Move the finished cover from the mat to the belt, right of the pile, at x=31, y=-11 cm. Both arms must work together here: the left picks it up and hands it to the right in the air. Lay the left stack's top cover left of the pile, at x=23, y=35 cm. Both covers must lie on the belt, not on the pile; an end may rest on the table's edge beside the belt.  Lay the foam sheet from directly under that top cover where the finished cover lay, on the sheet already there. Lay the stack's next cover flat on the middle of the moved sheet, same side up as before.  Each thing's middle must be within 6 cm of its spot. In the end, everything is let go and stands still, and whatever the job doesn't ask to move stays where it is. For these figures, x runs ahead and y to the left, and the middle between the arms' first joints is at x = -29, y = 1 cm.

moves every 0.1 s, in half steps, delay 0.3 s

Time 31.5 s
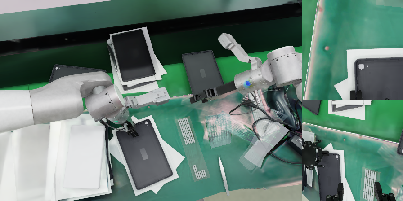C568 R534684325436577501574562528050e611616256 L485711313519598508538500408002e405616284

L500458500e497462503
L495430491501500499510e485446495
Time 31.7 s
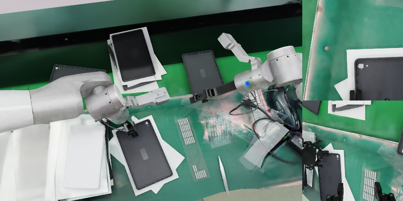C568 R534684325436577501574562528050e611616256 L485711313519598508538500408006e405616284

L488410481503500500510
L482398460503500500529
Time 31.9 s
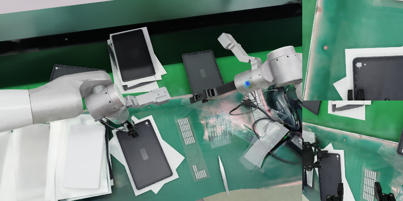C568 R534684325436577501574562528050e611616256 L486709312519598507538499408010e405614284

L479392445503500500523
L483418455501500499523
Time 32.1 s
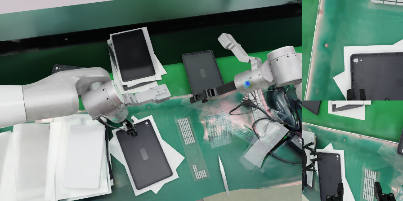C568 R534684325436577501574562528050e611616256 L485702310519598507539499408015e403609283

L490442474504502499512e481452479
L492472488503500500507e493464490
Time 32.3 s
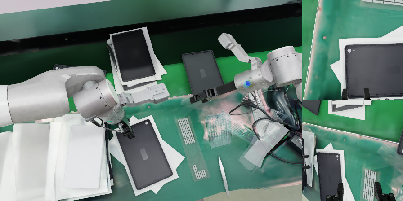C568 R534684325436577501574562528050e611616256 L483692305519598507539499408032e399605280

L494488500
L497500503
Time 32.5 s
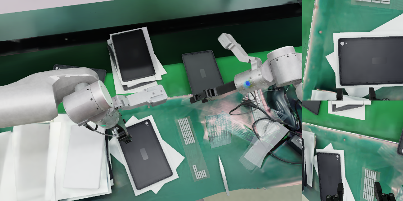C568 R534684325436577501574562528050e611616256 L482684301519598507539499408045e396601278

hold
hold
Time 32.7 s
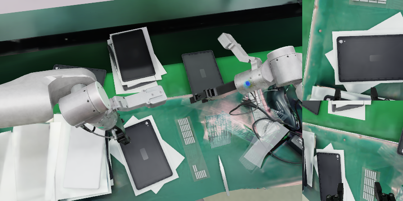C568 R534684325436577501574562528050e611616256 L481682300519598508538500408049e395598277

hold
hold
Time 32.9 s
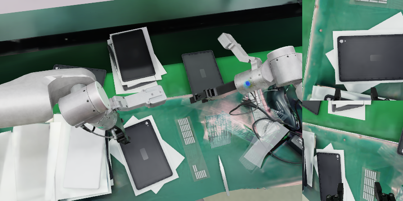C568 R534684325436577501574562528050e611616256 L481682300519598509539500408049e395598277

hold
hold
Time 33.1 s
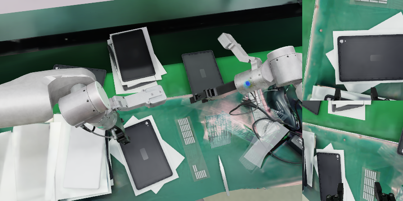C568 R534684325436577501574562528050e611616256 L481682300519598509539500408049e395598277

hold
hold
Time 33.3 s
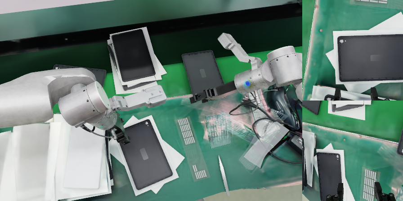C568 R534684325436577501574562528050e611616256 L481682300519598509539500408049e395598277

hold
hold
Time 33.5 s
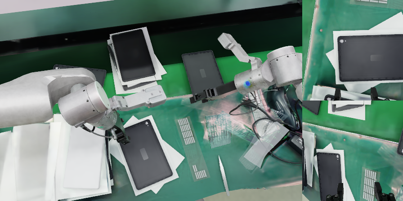C568 R534684325436577501574562528050e611616256 L481682300519598509539500408049e395598277

hold
hold
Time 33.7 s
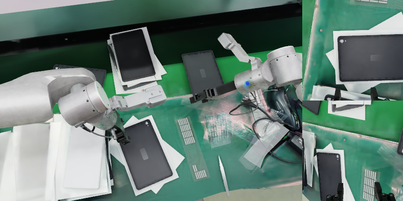C568 R534684325436577501574562528050e611616256 L481682300519598509539500408049e395598277

hold
hold
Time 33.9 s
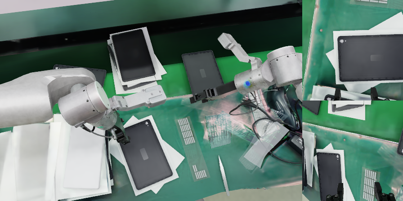C568 R534684325436577501574562528050e611616256 L481682300519598509539500408049e395598277

done
